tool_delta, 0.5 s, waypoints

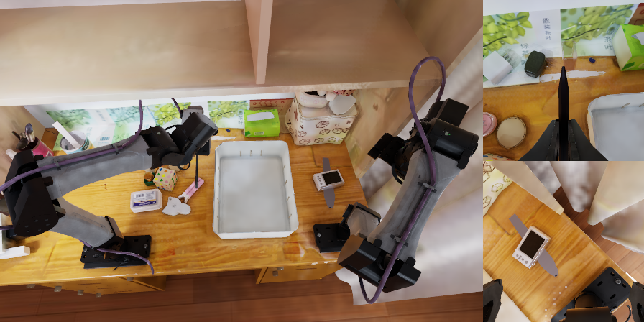R 389 600 337, 17 93 33, 73 10 -67, 90. L -133 656 470, 5 67 74, 100 -1 -6, 6. Camera 858, 0 86 51, 100 0 0

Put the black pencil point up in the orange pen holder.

R457469526499494519500 L555373493519541482495
